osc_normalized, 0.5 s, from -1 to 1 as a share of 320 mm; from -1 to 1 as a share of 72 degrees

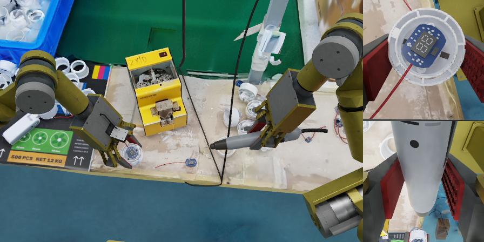R 436 -180 156, -14 28 -95, -98 -16 10, 31. L 394 119 75, -10 -41 -91, -97 24 0, 51. Camera 68 -45 947, 45 5 -89, 11 -99 0

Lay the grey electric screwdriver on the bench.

[-0.085, 0.292, 0.078, -0.228, -0.093, -0.043, 0.51, 0.000, 0.000, 0.000, 0.000, 0.000, 0.000, 0.04]
